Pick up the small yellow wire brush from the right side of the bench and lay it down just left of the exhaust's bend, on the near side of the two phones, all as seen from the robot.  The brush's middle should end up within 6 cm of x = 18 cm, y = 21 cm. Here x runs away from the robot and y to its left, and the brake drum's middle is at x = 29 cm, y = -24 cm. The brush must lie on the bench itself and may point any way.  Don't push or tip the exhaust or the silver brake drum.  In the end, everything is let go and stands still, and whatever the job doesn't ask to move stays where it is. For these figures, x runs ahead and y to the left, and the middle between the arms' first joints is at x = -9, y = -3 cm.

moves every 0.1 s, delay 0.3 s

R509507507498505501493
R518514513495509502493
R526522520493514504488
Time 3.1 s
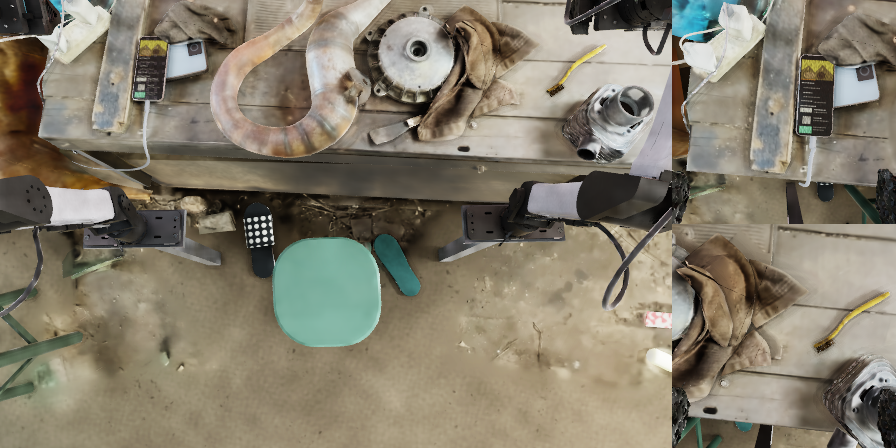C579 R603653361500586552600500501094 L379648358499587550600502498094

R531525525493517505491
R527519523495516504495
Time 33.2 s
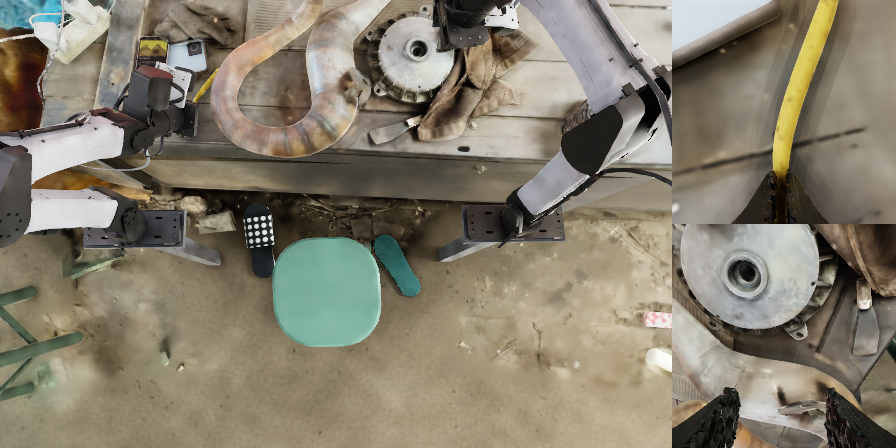C579 R544675364488598518513519403045 L418723356518580557594503467006

L500498500
hold
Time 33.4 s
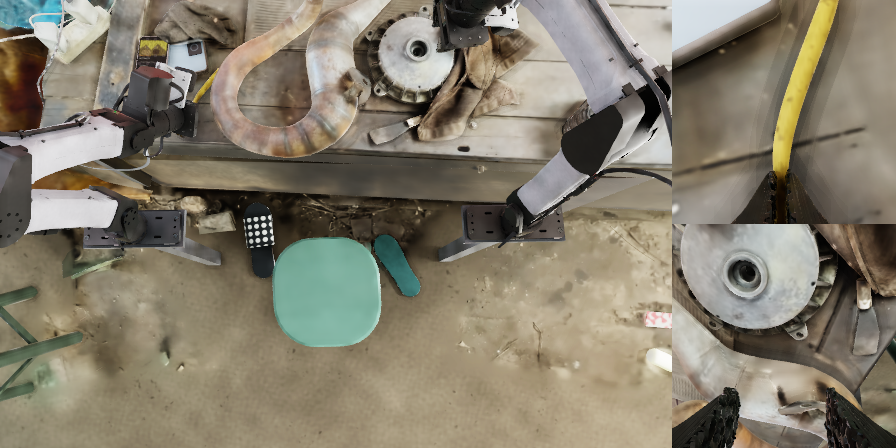C579 R544675364488598518513519403045 L418723356518580557594503466006

hold
hold
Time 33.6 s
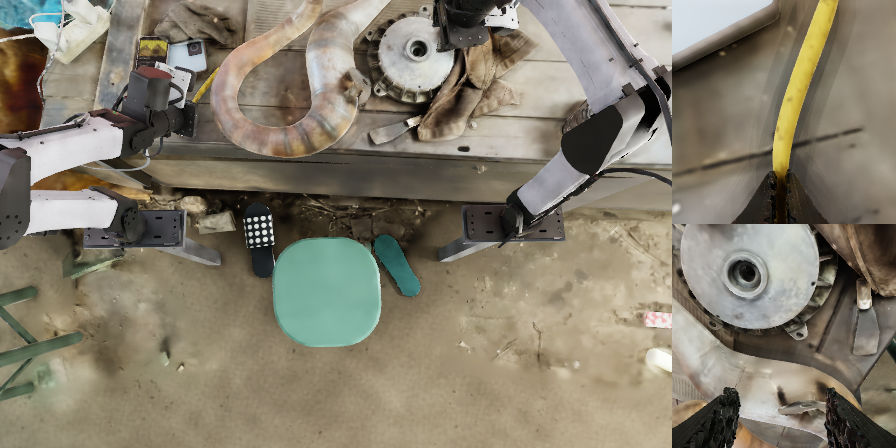C579 R544675364488598518513519403045 L418722356518579558594503466006

L500500500499500500531
L500500500499500500531
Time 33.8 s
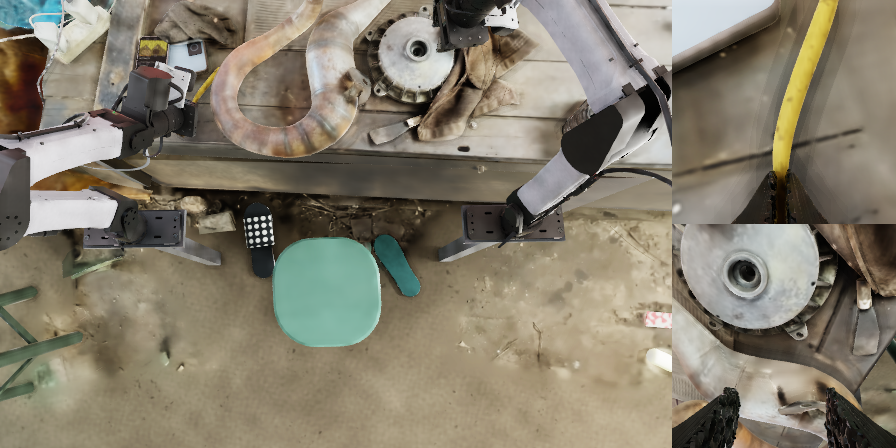C579 R544675364488598518513519403045 L418722356518579558594503466006

L500500500499500500520
hold
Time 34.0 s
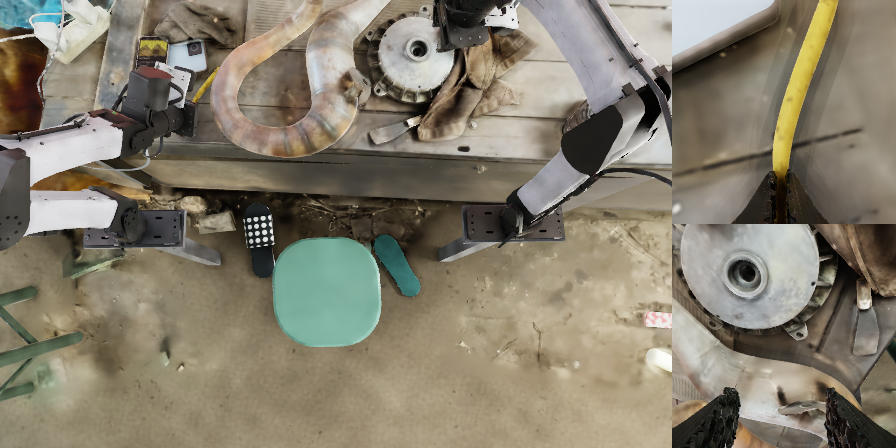C579 R544675364488598518513519403045 L418722356518579558594503466015

hold
hold
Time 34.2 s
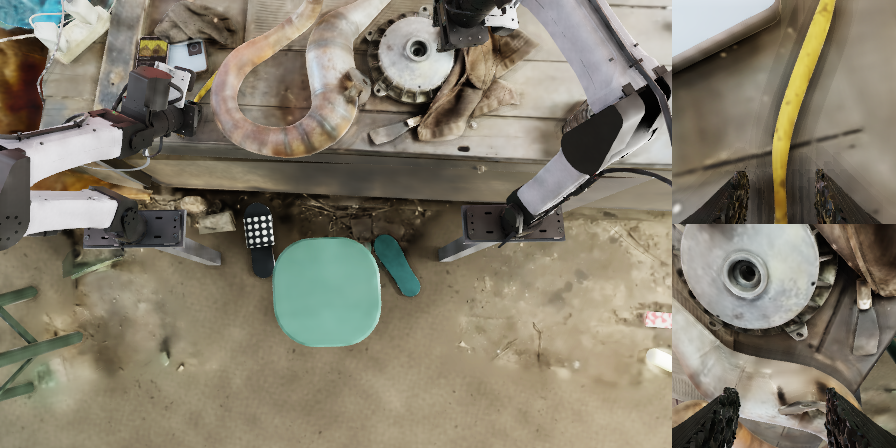C579 R544675364488598518513519403045 L418722356518579558594503466036

L500488499
L500475499
L499455497
L499443494
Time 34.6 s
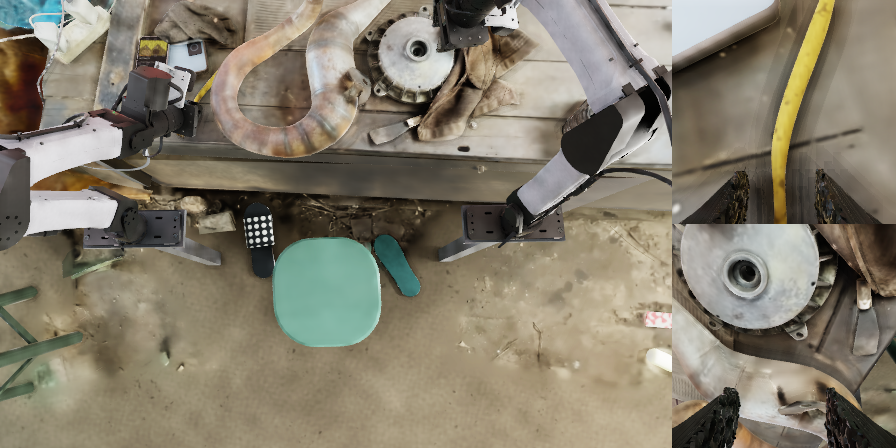C579 R544675364488598518513519403045 L418722355518580557594503466036

L496443484
L493448475494500502500
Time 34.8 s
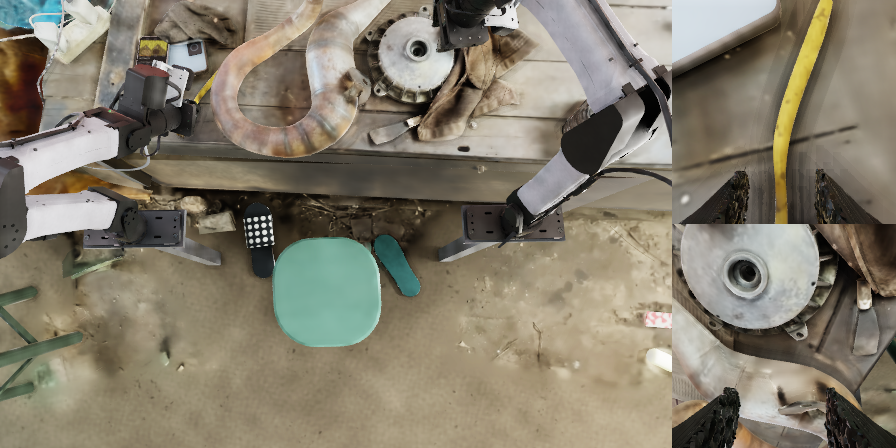C579 R544675364488598518513519403045 L418716356519578559594503466036

L493474476492500503500
L494494480491499503500
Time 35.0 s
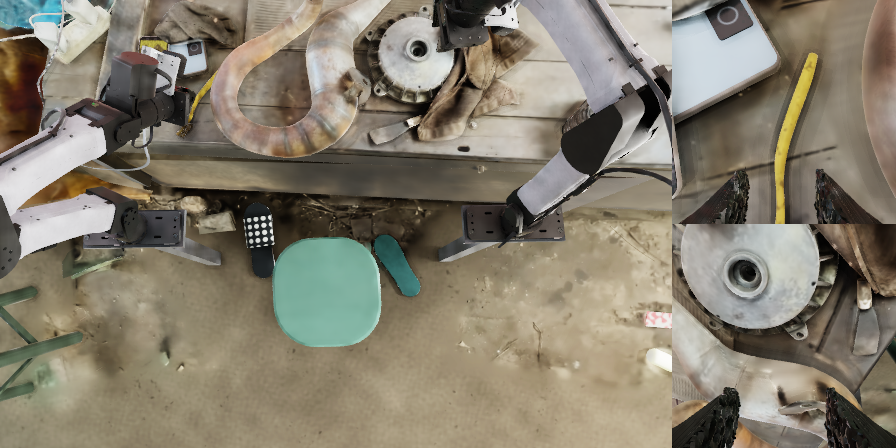C579 R544675364488598518513519403045 L418703357520575563594503466036

L496509485491499503500
L499508490493499502500
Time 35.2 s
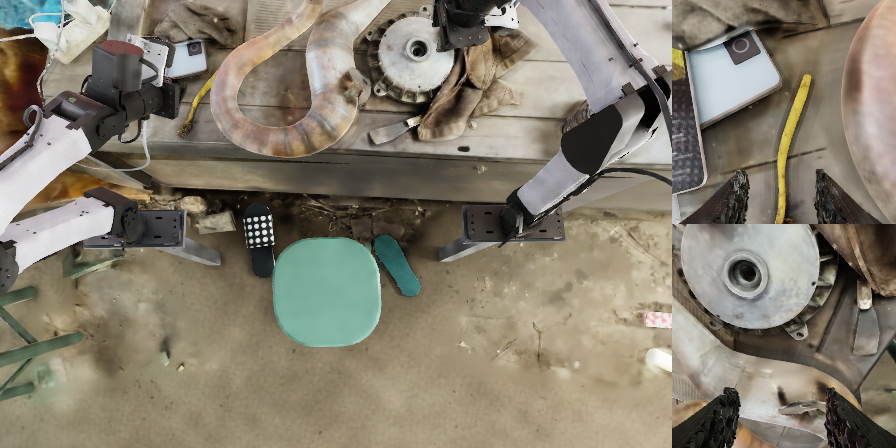C579 R544675364488598518513519403045 L417694355521574564594503466036

L501503495496500501500
L502501498
